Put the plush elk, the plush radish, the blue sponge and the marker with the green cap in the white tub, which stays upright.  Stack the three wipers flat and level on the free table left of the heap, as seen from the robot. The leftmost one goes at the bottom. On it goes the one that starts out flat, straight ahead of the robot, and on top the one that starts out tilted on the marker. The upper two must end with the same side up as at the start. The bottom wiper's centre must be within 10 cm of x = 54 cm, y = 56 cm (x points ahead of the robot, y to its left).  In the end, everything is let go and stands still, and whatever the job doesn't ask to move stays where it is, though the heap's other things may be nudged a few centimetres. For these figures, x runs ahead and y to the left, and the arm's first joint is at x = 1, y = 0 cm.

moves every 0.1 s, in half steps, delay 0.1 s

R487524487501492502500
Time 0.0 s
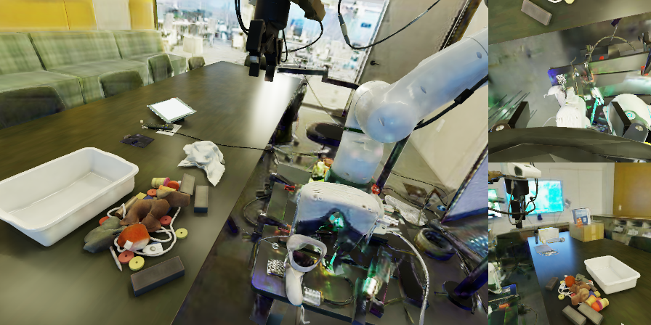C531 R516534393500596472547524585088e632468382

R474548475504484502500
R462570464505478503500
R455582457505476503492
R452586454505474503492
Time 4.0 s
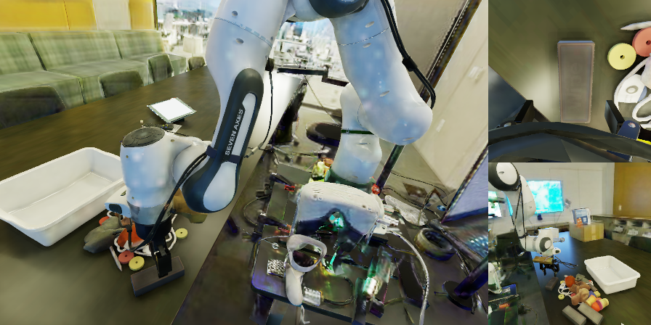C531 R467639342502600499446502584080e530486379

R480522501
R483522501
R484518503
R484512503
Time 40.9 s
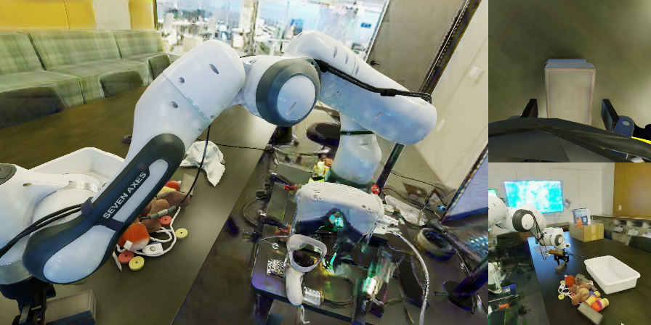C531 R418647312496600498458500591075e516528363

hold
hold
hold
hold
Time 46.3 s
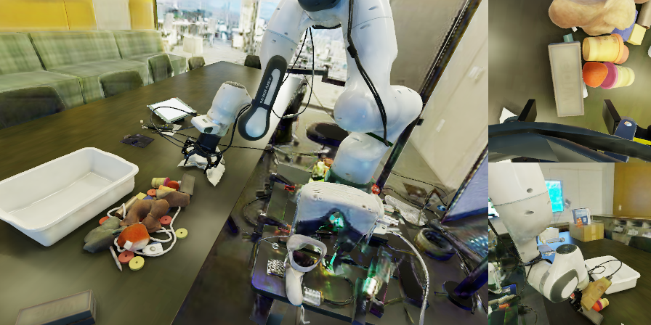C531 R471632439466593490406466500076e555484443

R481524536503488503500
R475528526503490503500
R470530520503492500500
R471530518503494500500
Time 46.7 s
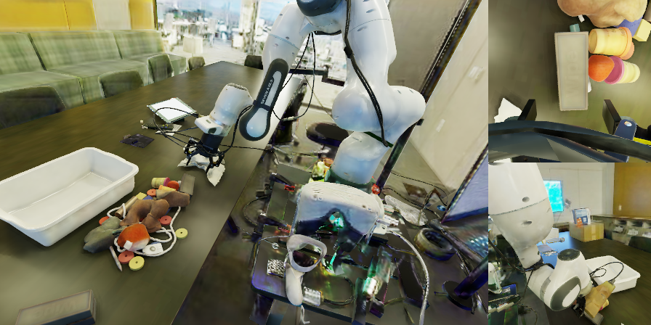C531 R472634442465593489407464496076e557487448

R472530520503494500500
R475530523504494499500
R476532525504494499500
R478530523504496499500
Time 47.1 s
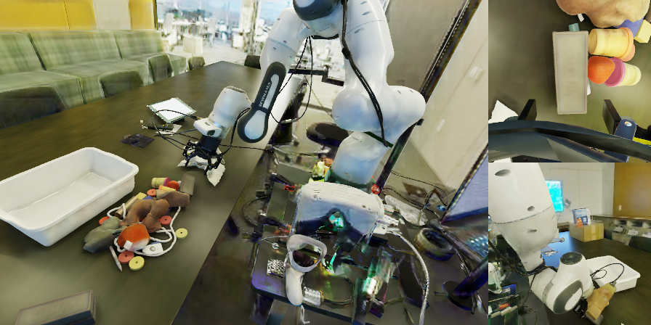C531 R470636442464593487407464495076e556490450

R479524522504496499500
R481520518504496499500
R481514518506496501500
R483512517506496501500
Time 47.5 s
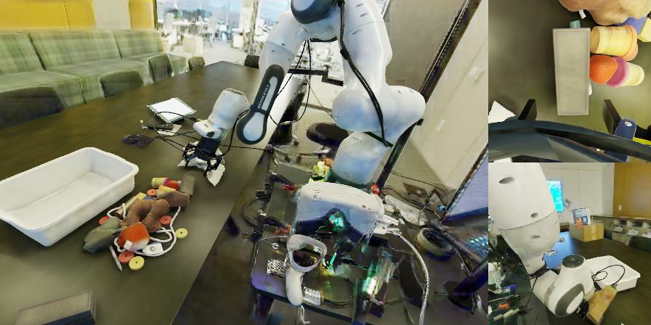C531 R470638443464593487407464495076e556492451

R483510517506496501500
R483508514
R488508510
R494506505
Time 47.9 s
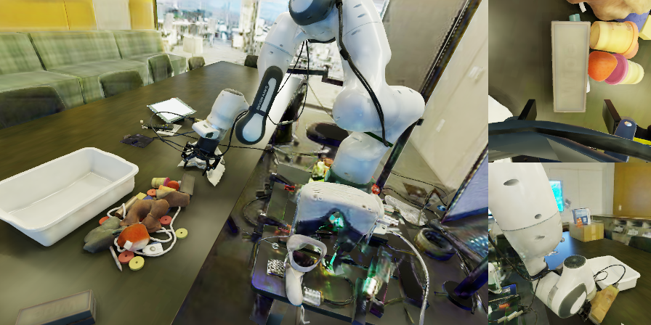C531 R468639445464593488407463491076e554493451

R500504503
hold
hold
R503498497
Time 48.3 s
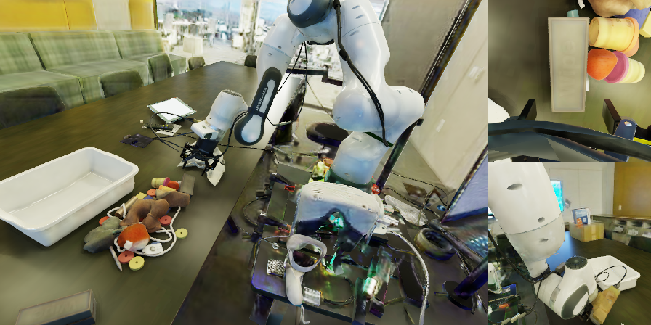C531 R467640445464593488407463492076e554494452

R503496497
R503496497
R503496500
R503496500
R503496500
R503496500
R503496500
R503496500
R503496500
R503496500
R503498497
R503498497
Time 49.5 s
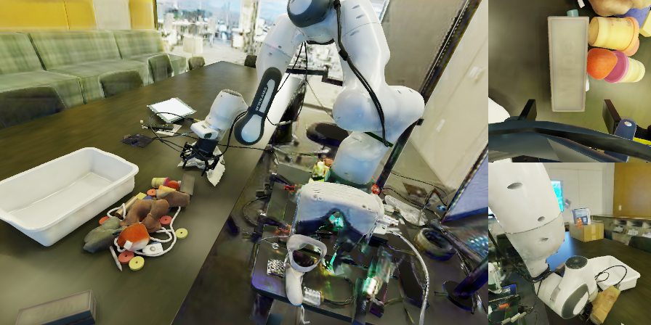C531 R467640445464593489407463492076e554494451

R503498497
hold
hold
hold
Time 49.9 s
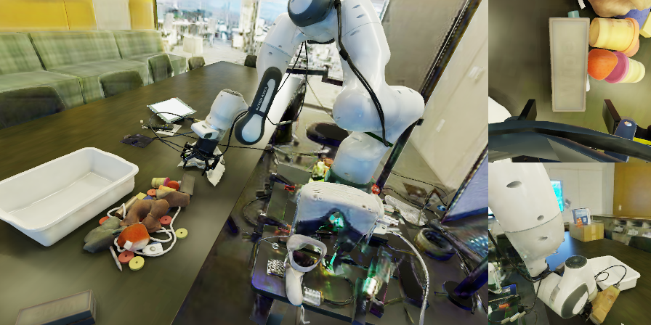C531 R468640445465593489407464492076e554494451

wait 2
R486522499
R475540497
R471546496
R465556495
R463558496
R465558498
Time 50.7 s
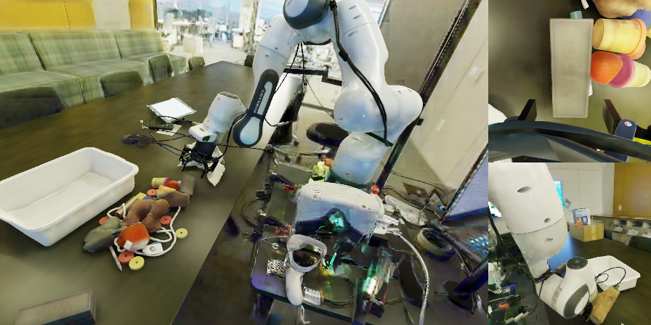C531 R467643444467594489406466491076e550496450

R466552499
R469546500498502507500
R470540498498502507500
R472538500498502507500
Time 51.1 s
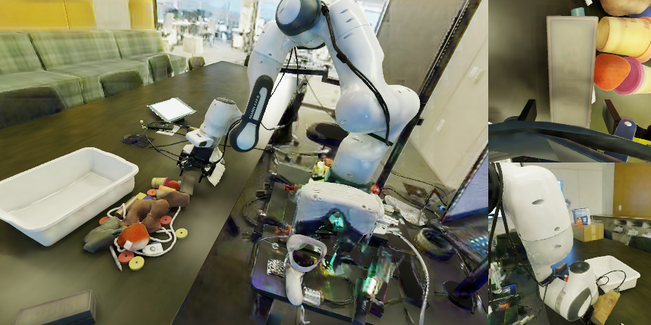C531 R465649444467594489406466491076e546500450

R473534499498502507500
R480524498497502505500
R487518497497502505500
R490514498497502505500
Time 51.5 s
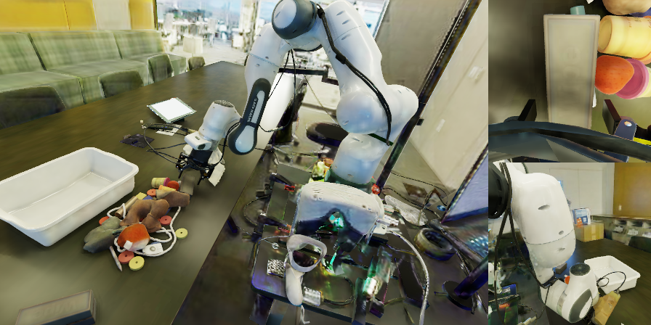C531 R464651444467594489406466491076e544501449

R489514499497502505500
R489514499497502505460
R489514499497502505460
R489514499497502505460
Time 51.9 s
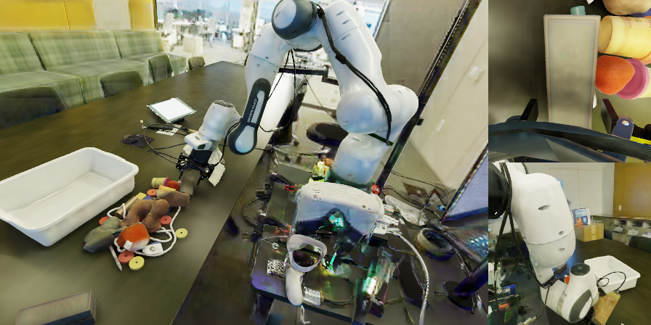C531 R464651444467594489406466491068e544502449

R489514499497502505460
R489514499497502505460
R492514499498502504460
R494514499500500503460
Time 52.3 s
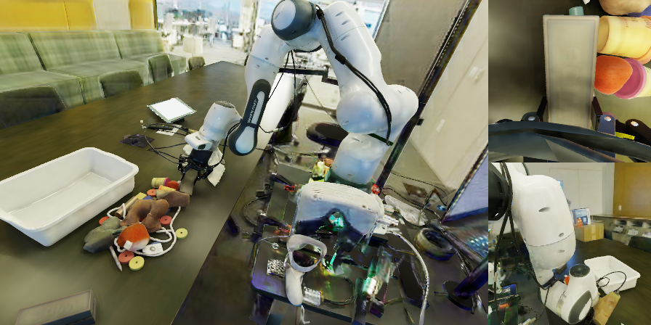C531 R463651443465593489407464492049e544502450

R496514498500500500460
R499514498
R499514498
R500514497
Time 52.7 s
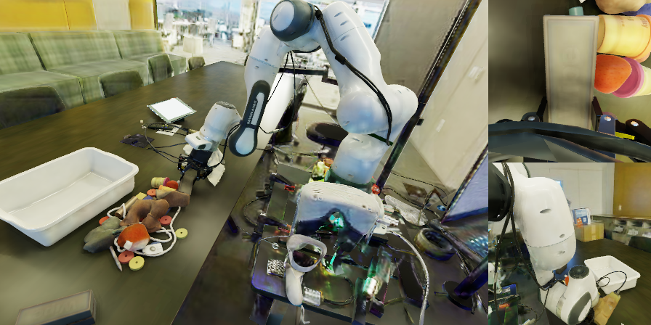C531 R463651444464592489407463493049e544502450

R500514497
R500514497
R500514497
R500514497
R500514497
R500514497
R500514497
R500514497
R500514497
R520468502
R538424505
R551384497500502497490
R566354490502502493490
R560366463505506488490
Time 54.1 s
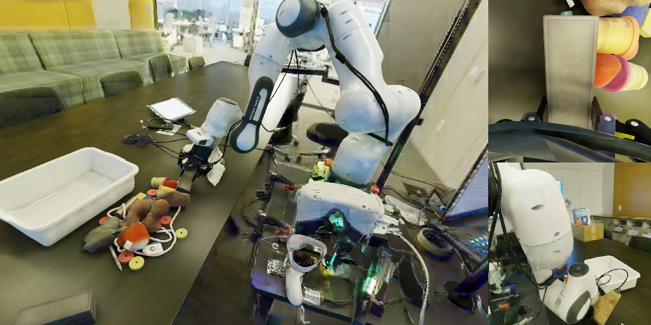C531 R463644444461591487408460497049e548499451

R552392434507512484490
R540422416505516481490
R520448401505520481490
R507464404505524481490
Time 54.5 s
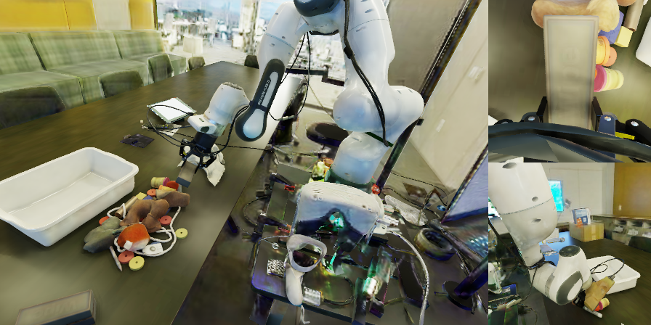C531 R465631435462592488407463503049e553487444

R503474412506526482490
R497476414506526485490
R494476417504526486490
R494476420504528486490
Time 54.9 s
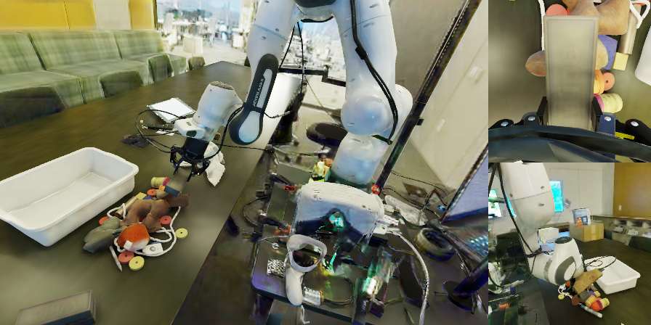C531 R462630420468594491406469515049e544482429

R493478423504528486490
R492480424506528485490
R489480424507528486490
R485480425505528488490
